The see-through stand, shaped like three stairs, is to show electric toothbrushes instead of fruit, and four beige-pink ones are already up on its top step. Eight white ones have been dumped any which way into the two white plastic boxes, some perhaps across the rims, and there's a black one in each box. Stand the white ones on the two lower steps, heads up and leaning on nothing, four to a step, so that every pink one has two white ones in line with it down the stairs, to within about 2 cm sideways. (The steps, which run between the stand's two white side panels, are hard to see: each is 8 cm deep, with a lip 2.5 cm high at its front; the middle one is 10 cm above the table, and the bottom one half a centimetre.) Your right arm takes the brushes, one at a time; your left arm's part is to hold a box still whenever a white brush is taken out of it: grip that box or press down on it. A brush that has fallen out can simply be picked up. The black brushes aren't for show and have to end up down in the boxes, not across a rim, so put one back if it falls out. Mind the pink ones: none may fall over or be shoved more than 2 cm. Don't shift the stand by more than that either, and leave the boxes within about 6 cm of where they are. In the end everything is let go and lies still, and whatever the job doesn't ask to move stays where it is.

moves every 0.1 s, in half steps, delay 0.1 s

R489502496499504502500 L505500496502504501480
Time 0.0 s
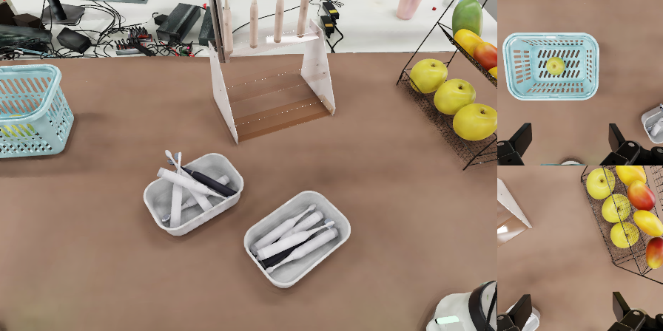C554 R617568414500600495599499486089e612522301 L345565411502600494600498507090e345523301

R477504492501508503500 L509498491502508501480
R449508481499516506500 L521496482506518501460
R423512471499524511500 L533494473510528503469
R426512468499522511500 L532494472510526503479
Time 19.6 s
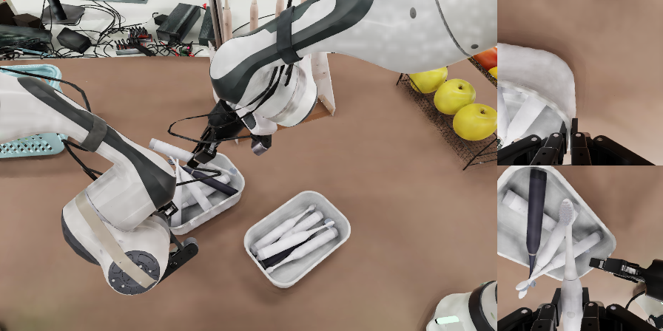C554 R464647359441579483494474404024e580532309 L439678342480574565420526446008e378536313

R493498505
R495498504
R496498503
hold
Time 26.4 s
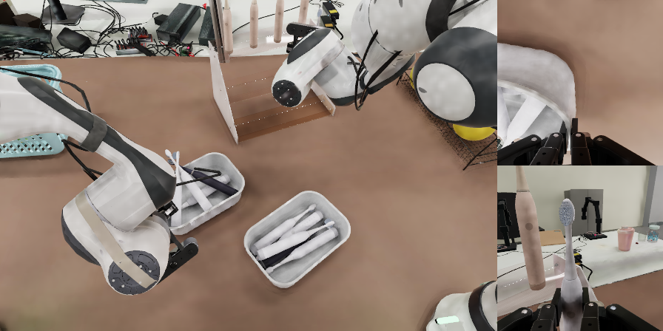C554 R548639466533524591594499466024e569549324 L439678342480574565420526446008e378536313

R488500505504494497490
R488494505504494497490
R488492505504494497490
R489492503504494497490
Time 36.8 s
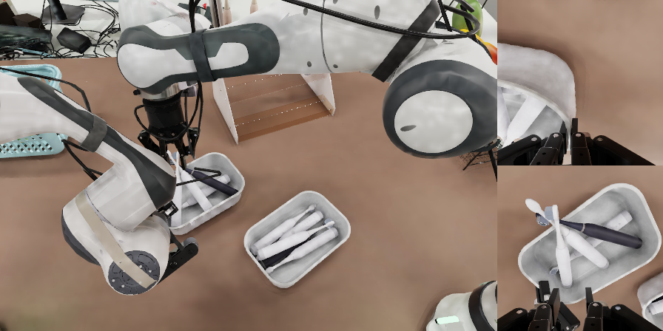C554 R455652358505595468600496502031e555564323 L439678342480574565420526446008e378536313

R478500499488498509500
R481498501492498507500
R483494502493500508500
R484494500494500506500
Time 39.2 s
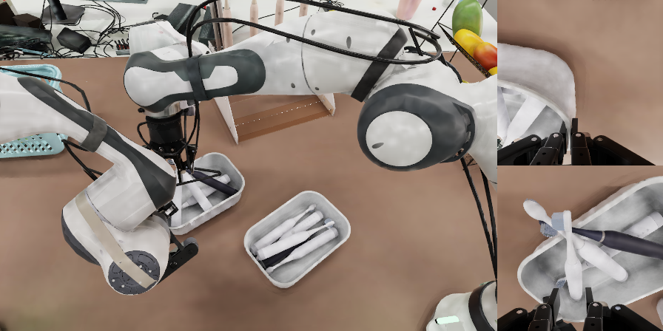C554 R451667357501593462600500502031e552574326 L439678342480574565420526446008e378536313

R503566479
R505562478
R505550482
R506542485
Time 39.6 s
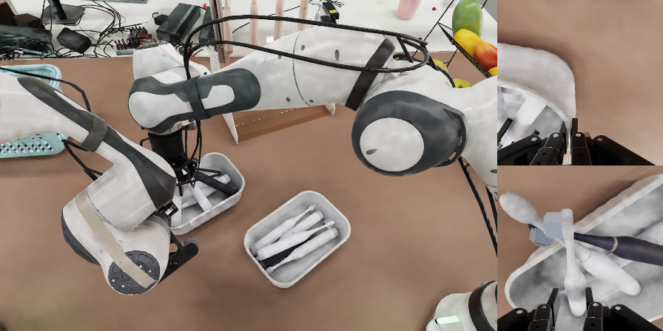C554 R450677354501593463600500502031e551576325 L439678342480574565420526446008e378536313

R506530490
R505522491
R504516493
R504514493
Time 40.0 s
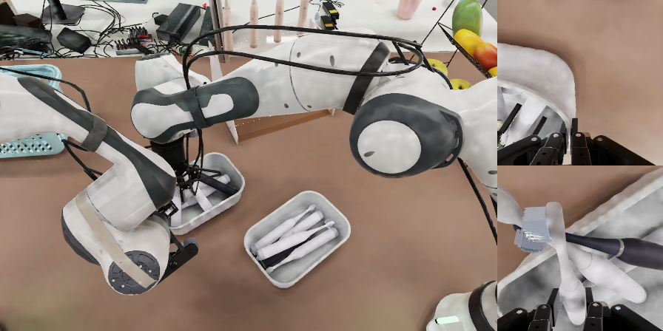C554 R450681353501593463600500502031e550577325 L439678342480574565420526446008e378536313

R504512493
R505510496
R505508496
R504508497
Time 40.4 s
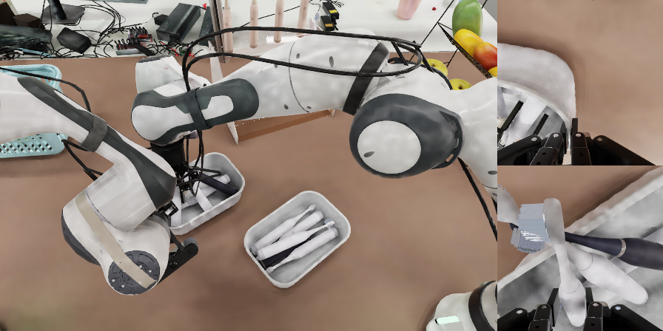C554 R450682352501593463600500502031e550577325 L439678342480574565420526446008e378536313

R504508497
R505506496
R505502498501498498468
R505498498501498498468
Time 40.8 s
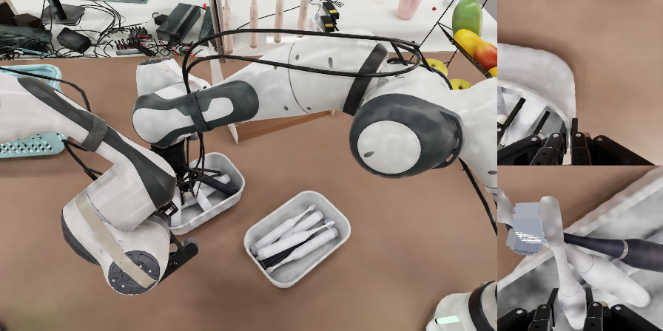C554 R450683352500593463600500502030e550577325 L439678342480574565420526446008e378536313

R503496502501500498470
R503494502501500498475
R503494499501500498475
R503494499501500498475
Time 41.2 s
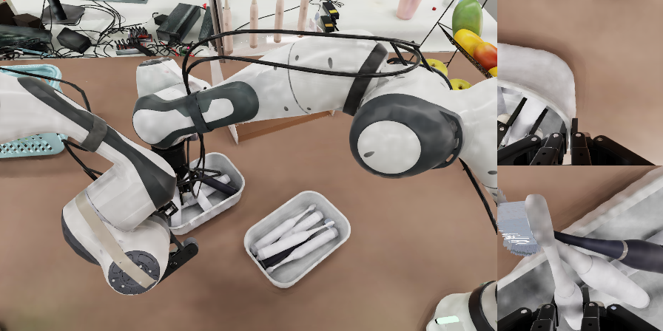C554 R450683352501593463600500502024e550577325 L439678342480573565420526446008e378536313

R501494498
R502496497
R502496497
R504498497
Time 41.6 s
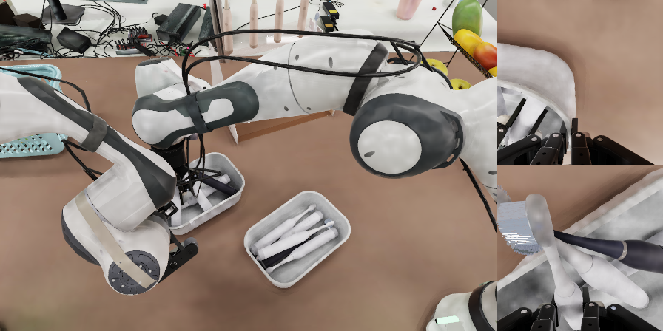C554 R450683352501593464600500503024e550577325 L439678342480573565420526446008e378536313

R504492500
R505484503
R516476509
R527470513
R546468524
R560468531
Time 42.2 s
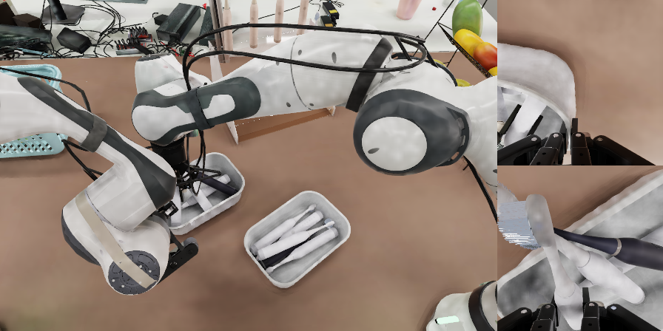C554 R451680353501594465600500503024e551574325 L439678342480574565420526446008e378536313

R563458531
R559446526
R542418514
R529396502
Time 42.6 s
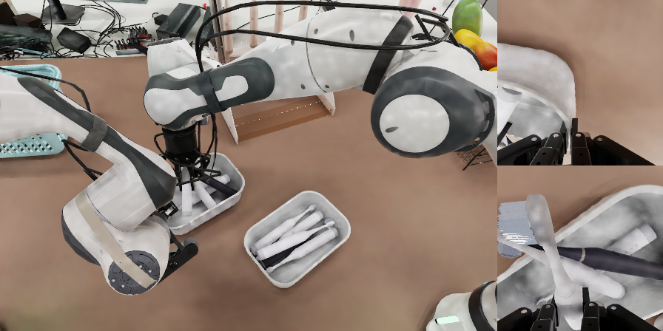C554 R459674359501594466600499501024e556567326 L439678342480573565420526446008e378536313

R516380493496496503490
R507374488494496503490
R503398486494498503490
R500424488494500503490
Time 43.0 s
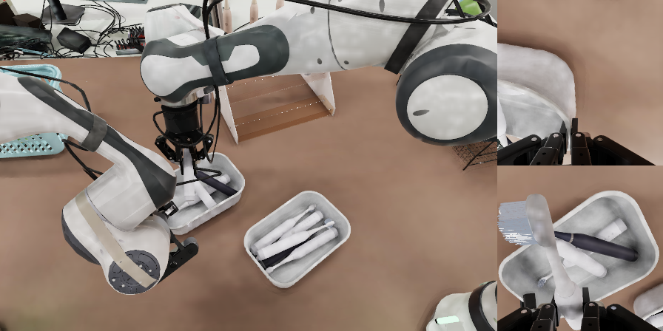C554 R461657360503594467600498502024e559559324 L439678342480574565420526446008e378536313

R499458490491500504490
R496484491491502504490
R495496493491502504490
R495500493491502504490
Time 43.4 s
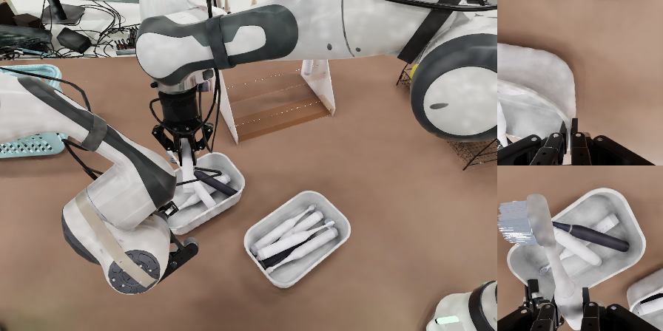C554 R462650360503594467600498503024e561556323 L439678343480574565420526446008e378536313

R493498492491502504490
R490498492491502504490
R492498493494500503490
R493500496
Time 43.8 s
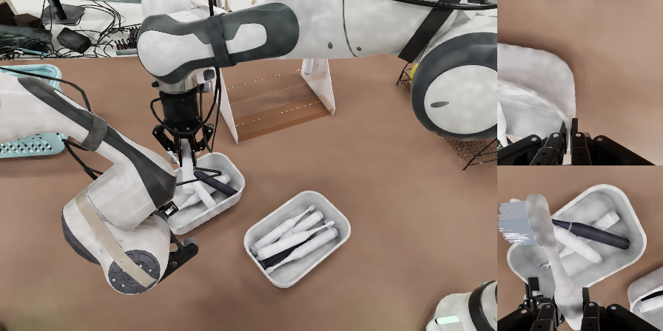C554 R462650359502594465600499502024e561556323 L439678343480574565420526446008e378536313

R494502499
R495504502
R496504503
R495502504
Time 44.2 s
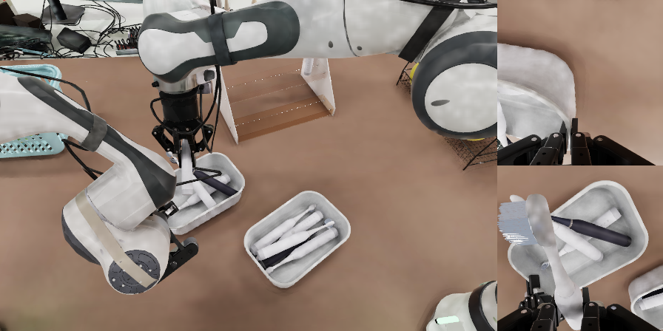C554 R462650358501593464600499502024e561556324 L439678343480574565420526446008e378536313

R495500504
R495498504
R495498504
R496498503
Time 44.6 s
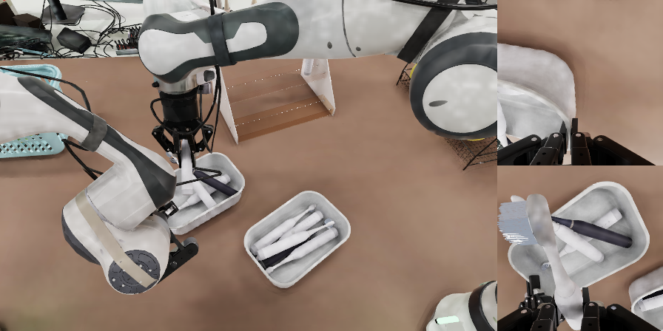C554 R462650359501593464600500502024e561556324 L439678343480574565420526446008e378536313

hold
hold
hold
hold
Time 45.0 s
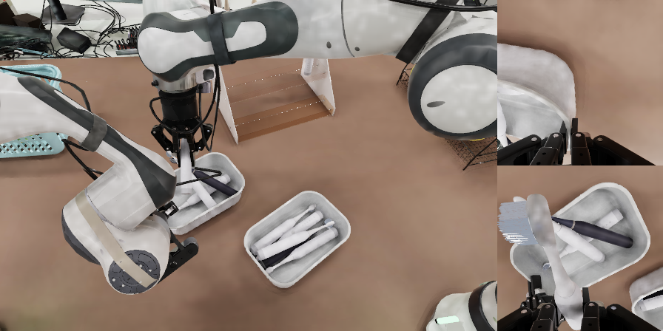C554 R461650359501593463600500502024e561557324 L439678343480574565420526446008e378536313

hold
R507492508506500501490
R513484518511498501490
R528470541521498503490
R544458561532496504490
R553456566536496506490
R567458569537496504490
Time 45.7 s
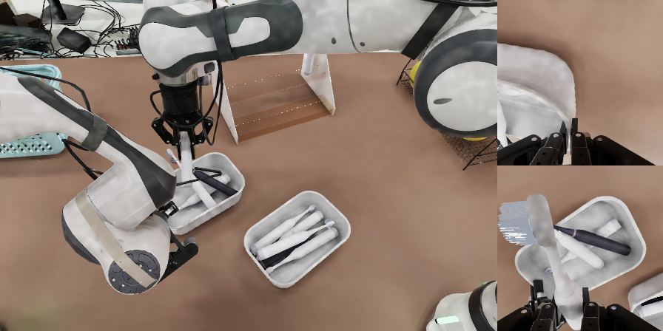C554 R462646364499595470600502504024e562554323 L439678343480574565420526446008e378536313

R577464571537496504490
R584468575537496504490
R573478554530498503490
R575482554529498502490
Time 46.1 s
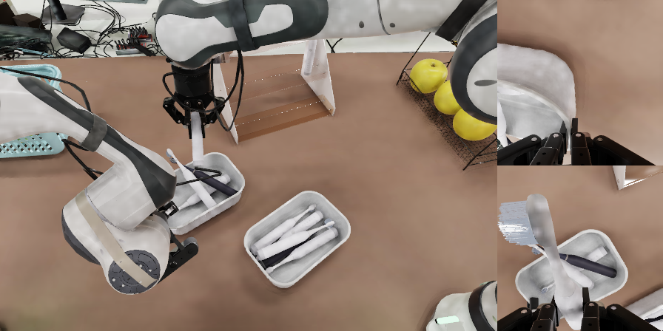C554 R468641375497599484600504505024e568546320 L439678343480574565420526446008e378536313

R575482558529496502490
R579482567531496501490
R568484554527496501490
R570484555527496501490
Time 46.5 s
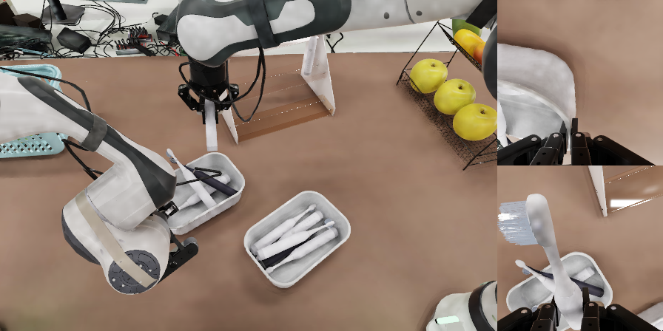C554 R476638384496600495600505507024e573541318 L439678343480574565420526446008e378536313

R573484559529496502490
R577482568530496503490
R568486551524496502490
R571486553524496502490
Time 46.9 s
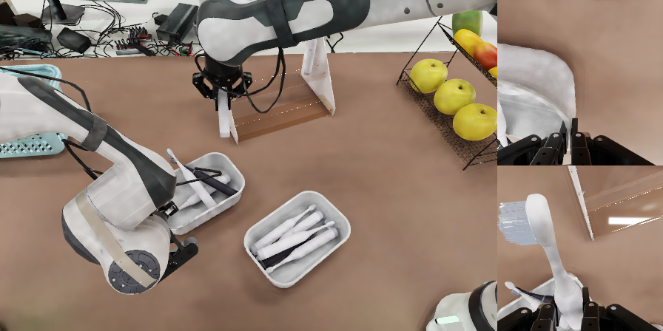C554 R483636394494600505600505508024e576538317 L439678343480574565420526446008e378536313

R571486558526494503490
R575484567529494502490
R564486549524494502490
R566488550524494502490 L499502497498500499532
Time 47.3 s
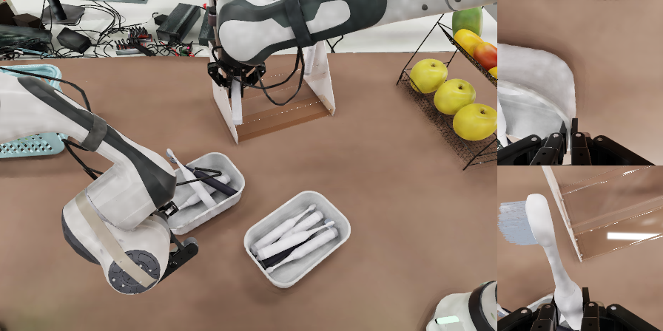C554 R490635404493599515599505510024e580536316 L439678343480574565420526446008e378536313

R566488555526494503490 L499502497498500499532
R572488563529494502490 L499502497498500499530
R562490548522496501490 L498498499500500500520
R562490548522494501490 L501496498500500500511
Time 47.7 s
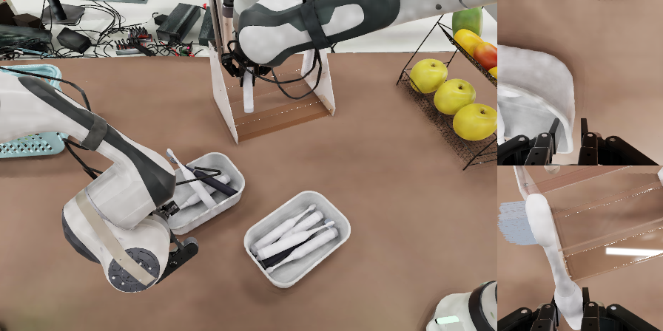C554 R498634414492597524599505511024e582534316 L439679342481574564420526446033e378536313

R562488553524494502490 L501496498
R566488562529494502490 L500496500
R557490546524494502490 L500496500
R559492547524494502490 L498490499
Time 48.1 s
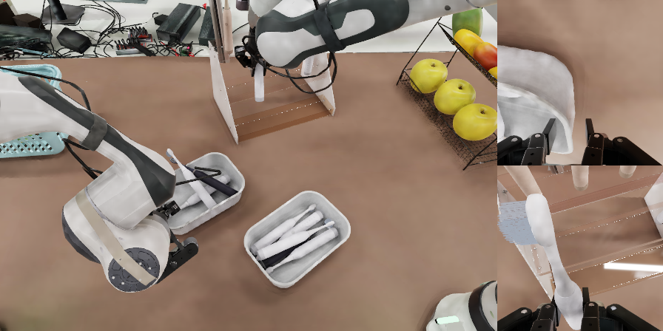C554 R505634425492594534599504512024e584534317 L439679342481574564420526446039e378536313

R557494550526492503490 L497486498
R563494560529492502490 L496480495
R552494543524494502490 L496482495
R550500546524494502490 L490472492
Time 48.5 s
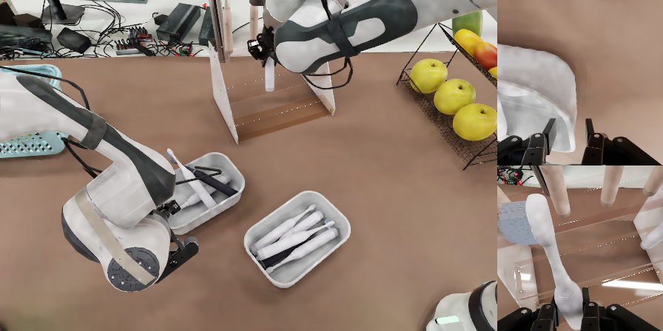C554 R512634435491589544599503515024e586534318 L440678343481574564419526447039e378535312

R544502552528494504490 L484464491
R547508563529494505490 L478456490500496500500
R535510545522496505490 L477462492
R532516545522496505490 L474458493498494495500
